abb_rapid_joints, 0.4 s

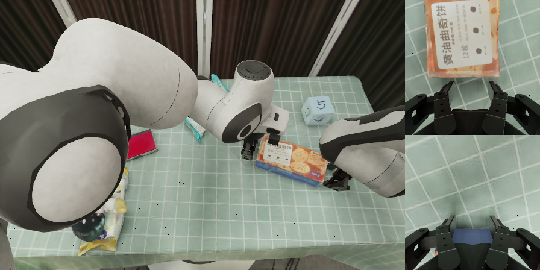R joints -23 16 7 -147 18 162 29, 424 -365 24, 3 12 -99, -95 31 1, 50. L joints -10 37 -27 -113 13 148 21, 492 -134 36, -5 -15 -99, -95 31 0, 50. Camera 133 -2 756, 48 3 -88, 6 -100 0
T_ROB_R: MoveAbsJ [-23.3,16.1,7.2,-147.2,18.4,162.1,29.1], vmax, fine, tool0;
T_ROB_R: g_MoveTo 49.8;
T_ROB_L: MoveAbsJ [-9.6,37.4,-26.6,-112.6,12.8,148.1,21.1], vmax, fine, tool0;
T_ROB_L: g_MoveTo 49.9;

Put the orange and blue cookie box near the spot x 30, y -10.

T_ROB_R: MoveAbsJ [-22.2,16.1,8.0,-146.9,18.8,162.3,30.4], vmax, fine, tool0;
T_ROB_R: g_MoveTo 50.0;
T_ROB_L: MoveAbsJ [-13.7,40.0,-24.2,-108.6,14.7,147.5,17.9], vmax, fine, tool0;
T_ROB_L: g_MoveTo 49.6;
